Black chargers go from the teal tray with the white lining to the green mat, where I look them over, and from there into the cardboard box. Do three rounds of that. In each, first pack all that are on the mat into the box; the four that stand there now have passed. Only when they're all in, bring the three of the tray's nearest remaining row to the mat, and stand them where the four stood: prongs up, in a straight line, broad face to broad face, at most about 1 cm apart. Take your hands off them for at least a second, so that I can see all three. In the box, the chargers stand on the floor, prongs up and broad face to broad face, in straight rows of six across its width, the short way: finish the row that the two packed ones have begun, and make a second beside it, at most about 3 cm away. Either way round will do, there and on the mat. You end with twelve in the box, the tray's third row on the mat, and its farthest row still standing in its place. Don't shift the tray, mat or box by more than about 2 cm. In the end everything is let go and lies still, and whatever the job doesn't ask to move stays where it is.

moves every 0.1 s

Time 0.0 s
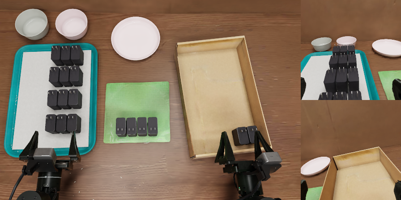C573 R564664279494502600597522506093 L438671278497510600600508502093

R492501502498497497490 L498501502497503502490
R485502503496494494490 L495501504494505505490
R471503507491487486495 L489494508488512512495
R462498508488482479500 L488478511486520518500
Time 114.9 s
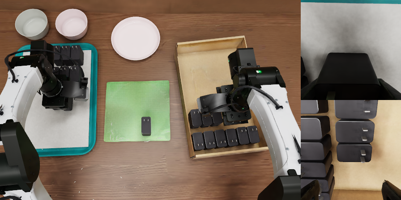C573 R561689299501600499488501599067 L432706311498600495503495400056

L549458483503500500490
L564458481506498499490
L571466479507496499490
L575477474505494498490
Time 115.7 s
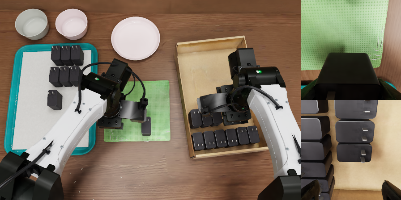C573 R561689299501600499488501599067 L478696294497600498496497400056

L545511481500491499490
L526515488499492500490
L512516492498493500490
L503511496498494500490
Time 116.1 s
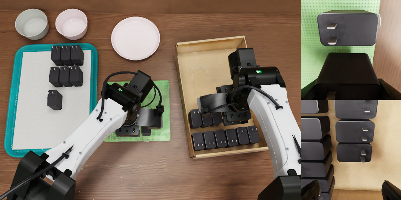C573 R561689299501600499488501599067 L487700290497600498501498400056

L500506497499496500490
L501502499
L501502498
L501501499
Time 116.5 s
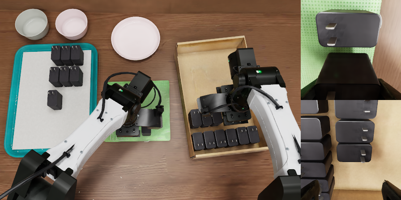C573 R561689299501600499488501599067 L487701290497600497502498400056

L501501499
hold
hold
hold
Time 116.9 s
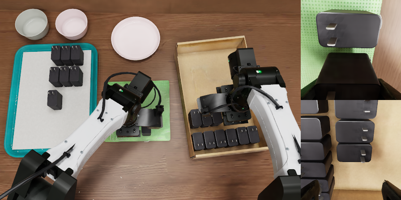C573 R561689299501600499488501599067 L487701290497600497503497400056

L504505499
L507509500
L509515499
L510518499
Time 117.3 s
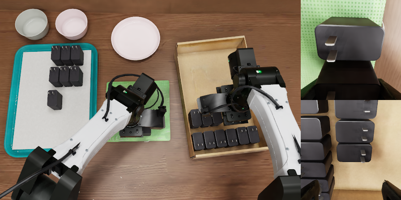C573 R561689299501600499488501599067 L490704290497600498503498400056

L507515499
L504510499
L502504499
hold
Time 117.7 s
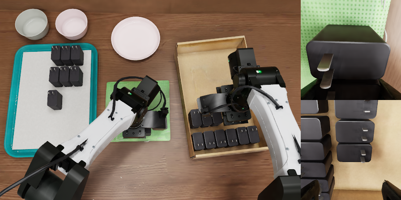C573 R561689299501600499488501599067 L491707290497600497503497400056

hold
hold
hold
L503492504502500498528
L506483509505500496528
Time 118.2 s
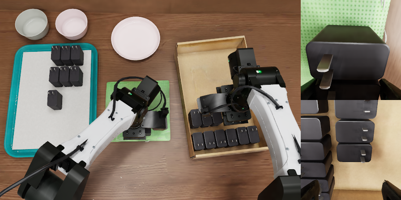C573 R561689299501600499488501599067 L491707290497600497504497400073

L504472510505499496519
L503462511506499496500
L498440513506498495500
L493422514507497495500
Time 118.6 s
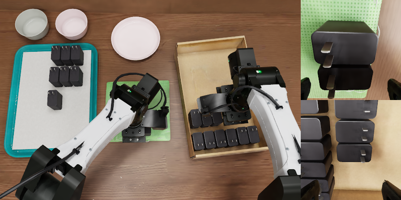C573 R561689299501600499488501599067 L491703289496600496504496400082

L469433518507497496500
L445453520506498497500
L426474523504499499500
L422484524504502499500
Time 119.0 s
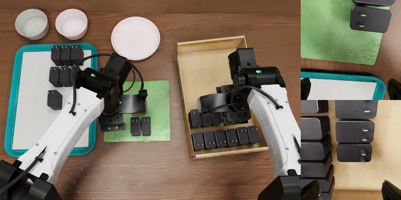C573 R561689299501600499488501599067 L473688297498600499512499401082

L421491524502504500500
L421493524501506500500
L421493524501506500500
L421495526501507500500
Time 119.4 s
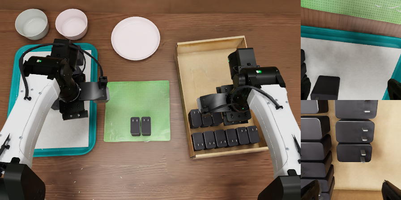C573 R561689299501600499488501599067 L446688305498600499515499401082

L424496523501507500500
L428496521501507500500
L444502519502507500500
L456509518503506500500
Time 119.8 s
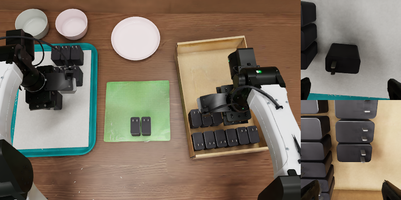C573 R561689299501600499488501599067 L425689311498600498515498401082

L480515509501507500500
L497517504499508499500
L503510499499506499500
L503508496498504499500
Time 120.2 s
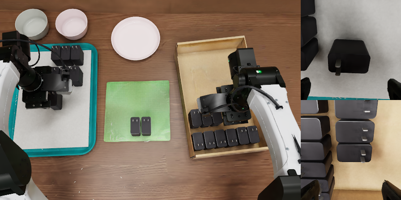C573 R561689299501600499488501599067 L420694312498600497510498401082

L502505497498503499500
L502503499499503499500
L502502499
L501502499
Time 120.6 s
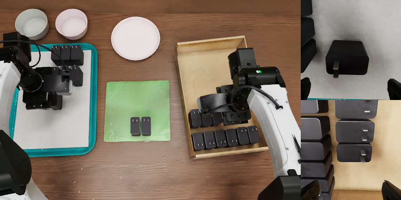C573 R561689299501600499488501599067 L421695312498600497509497400082

L501502499
L501502499
L501501499
hold
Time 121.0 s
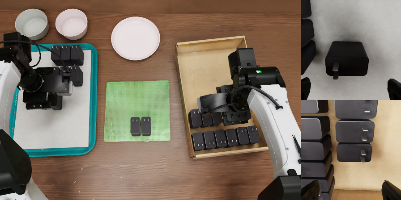C573 R561689299501600499488501599067 L421695312499600497507497400082

hold
hold
L500508500
L500515500
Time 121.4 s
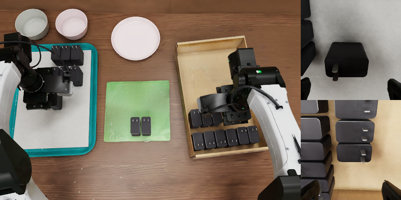C573 R561689299501600499488501599067 L421696312499600497507497400082

L500525500
L500531499
L500525499
L500517498
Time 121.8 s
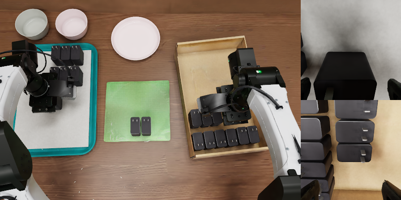C573 R561689299501600499488501599067 L421706312499600496507496400082

L500506500
hold
hold
L499500502
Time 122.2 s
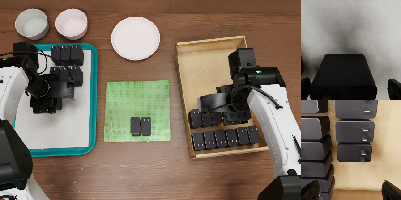C573 R561689299501600499488501599067 L421707311499600496507496400082

L499500502
hold
hold
hold
L498494503502499501460
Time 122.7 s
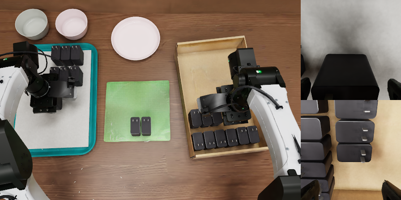C573 R561689299501600499488501599067 L421707312499600496507496400073

L495488505503498501460
L495489505503498501478
L496489505503499501485
L497489506504499501485
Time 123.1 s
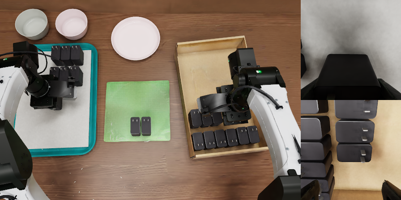C573 R561689299501600499488501599067 L421707312499600497507497400056

L497489506503499501485
L505483499
L513477494501500500490
L531466487
L547455483503500501490
L562457481506500501490
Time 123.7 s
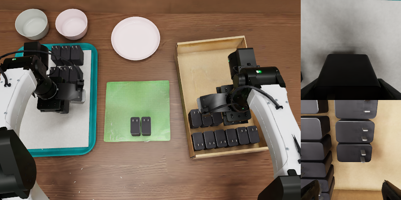C573 R561689299501600499488501599067 L432700307499600495503495400056

L569465480507498501490
L573478475505497500490
L574485473504495499490
L571489473504494499490
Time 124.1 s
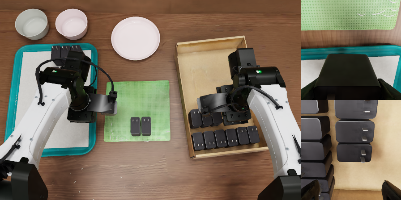C573 R561689299501600499488501599067 L458695298499600497498497400056

L567489476504494499490
L554500480502493500490
L543512482500493501490
L524515489499492501490
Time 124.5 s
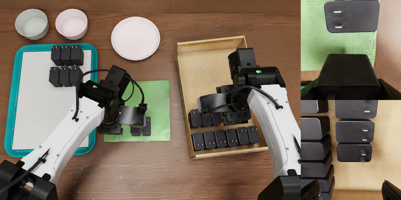C573 R561689299501600499488501599067 L477697291499600498498498400056

L511517493499493501490
L502512497499494501490
L498506498499496501490
L499502500
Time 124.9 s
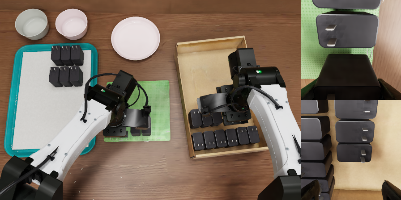C573 R561689299501600499488501599067 L478700290498600497502497400056

hold
hold
hold
hold
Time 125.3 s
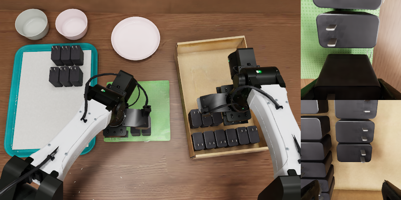C573 R561689299501600499488501599067 L478700290498600497503497400056

hold
hold
hold
L502505500
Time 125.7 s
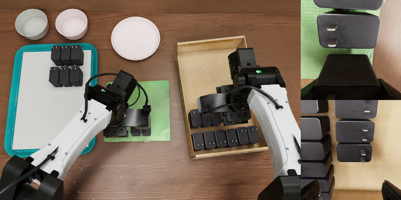C573 R561689299501600499488501599067 L478701290498600497504497400056

L505509500
L509516499
L512519499
L509516498
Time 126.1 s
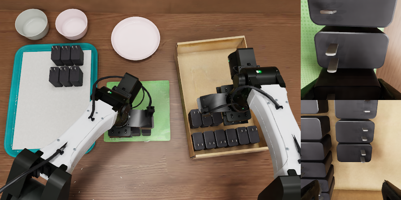C573 R561689299501600499488501599067 L482706290499600497503497400056

L505511498
L501505499
hold
hold
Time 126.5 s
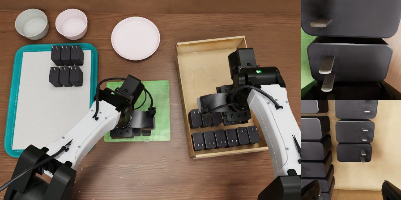C573 R561689299501600499488501599067 L482708290498600497504497400056

hold
L503491504503500500528
L505483509506500498528
L503472511506500498518
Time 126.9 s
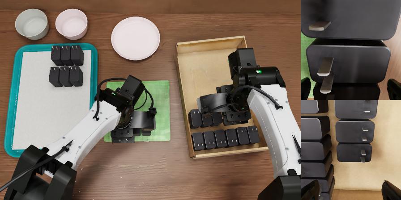C573 R561689299501600499488501599067 L482708290498600497504497400082

L501461512506499498500
L498436514508498497500
L495418515509497497500
L478427530509498498500
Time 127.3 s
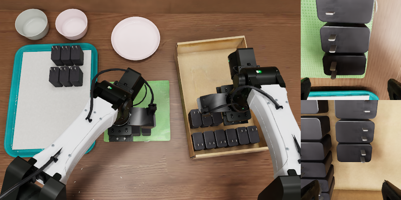C573 R561689299501600499488501599067 L482693290498600496505496400082

L460447546508498499500
L440473556506500500500
L434489558504503502500
L431498557503505502500
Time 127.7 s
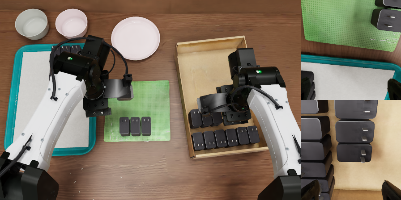C573 R561689299501600499488501599067 L464685308499600502512502401082

L431496556503507502500
L434493554504507502500
L437492553505507502500
L448494544504507502500
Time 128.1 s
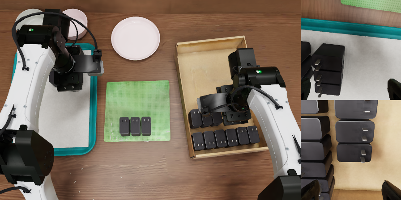C573 R561689299501600499488501599067 L442685326498600504511504401082

L455495537503506501500
L469495525502506501500
L478495519503505501500
L494498509501505500500
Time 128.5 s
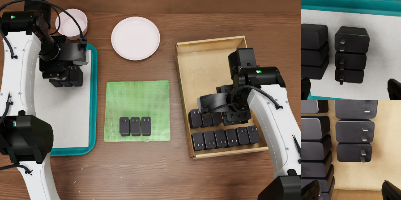C573 R561689299501600499488501599067 L433685335497600505508505400082

L505501503500506500500
L507502500499505500500
L504501499499504499500
L504501499498503499500
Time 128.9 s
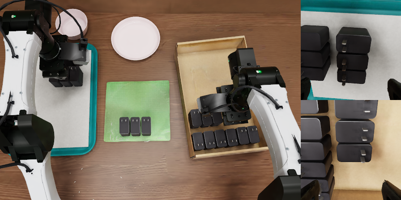C573 R561689299501600499488501599067 L433686335497600505506505400082

L503501499
L502500501
L502497502
L502496502
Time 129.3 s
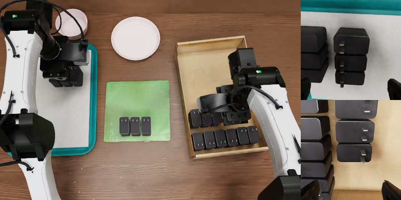C573 R561689299501600499488501599067 L433687335497600503506503400082

L502497501
L502499501
L502499500
hold
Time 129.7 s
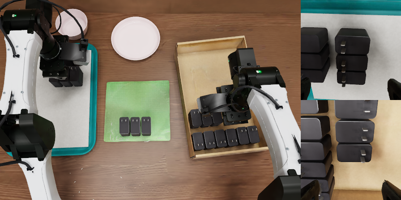C573 R561689299501600499488501599067 L433686335498600504504504400082

hold
hold
hold
R488500498500499500516
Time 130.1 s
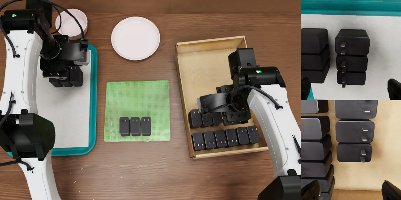C573 R561689299501600499488501599071 L434686335498600504504504400082

R476500496500498500516
R455496497502499501508
R440491498504502501500
R429492494503505501500
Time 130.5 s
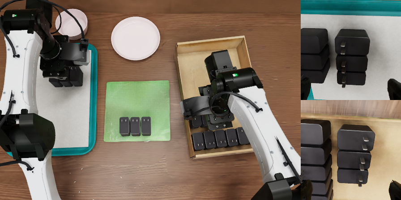C573 R546688298501600500483500599082 L434686335498600504504504400082

R423492492502508501500
R421495491502511501500
R421498489500512501500
R425498489500513501500
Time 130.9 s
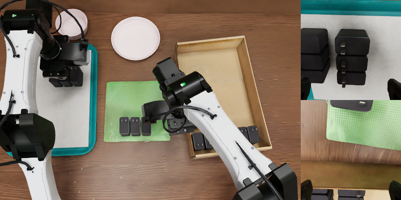C573 R519688294500600501486499599082 L434686335498600504504504400082

R429498491501512501500
R442504494502511501500
R453511498502509502500
R478517501501509500500
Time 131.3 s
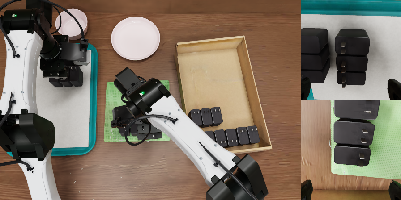C573 R502690291500600500491500600082 L434686335498600504504504400082

R496520504500508499500
R504513503499506499500
R507510500498504498500
R505507500499503498500
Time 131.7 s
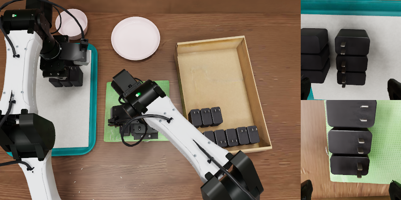C573 R500694291500600501496499600082 L434686335498600504504504400082

R504506501499502498500
R505506501
R504506501
R504505501
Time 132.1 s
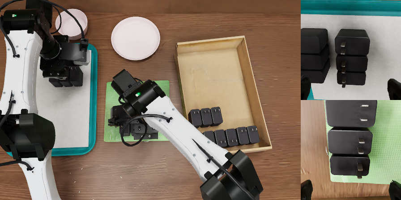C573 R500694291500600501497499600082 L434686335498600504504504400082

R504505501
R503503500
R502502500
hold
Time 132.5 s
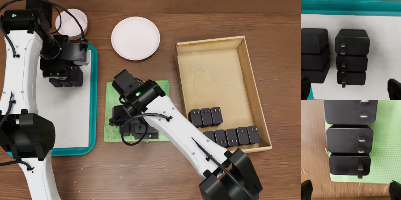C573 R501695291501600500498500600082 L434686335498600504504504400082

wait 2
R496508496
R492515491500498500500
R496525494500499500500
R500531498500501500500
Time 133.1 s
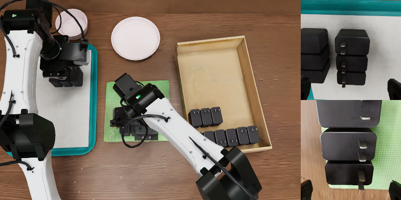C573 R501701291501600501499499600082 L434686335498600504504504400082

R501525498
R502517498
R499506499
R498501500
